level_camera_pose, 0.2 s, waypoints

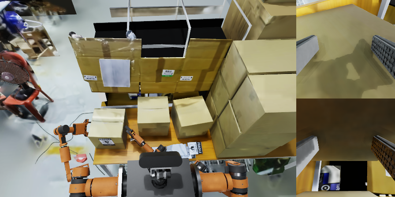R -200 1348 639, -73 -2 68, 0 -100 -2, 73. L -473 1353 655, 46 76 46, 3 -53 85, 73. Camera 1503, -1 82 57, 100 1 0
R450837410427498568500400498073 L382838414546576546503447585073

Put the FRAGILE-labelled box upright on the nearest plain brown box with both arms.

R447836411428497569501400496073 L384837414546576545504447585072
